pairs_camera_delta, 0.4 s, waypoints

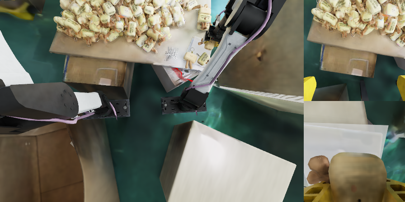R 338 -336 750, -6 19 98, 96 26 1, 46. L -270 -280 335, -8 -31 95, 99 -8 6, 94. Camera 736, 3 -15 -99

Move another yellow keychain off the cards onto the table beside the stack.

R: position x=+4 y=-10 z=-15 rotation rx=+1.7 ry=+1.1 rz=-0.1 grip=-10 | L: position x=+0 y=+0 z=+0 grip=+1
